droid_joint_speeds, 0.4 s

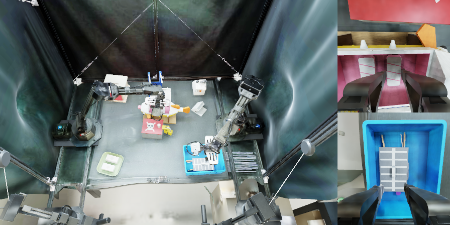R joints 53 -9 27 -9 66 56, -240 -253 144, 0 17 -99, 100 2 0, 30. L joints 14 31 -14 3 79 107, 128 15 71, 2 11 -99, 9 99 11, 24. Camera -690 -14 1340, 53 -3 -85, -4 -100 1

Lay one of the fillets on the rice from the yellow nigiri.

[0.00, 0.00, 0.00, 0.00, 0.00, 0.00, 0.51, -0.01, -0.11, -0.26, -0.01, 0.38, -0.01, 0.77]
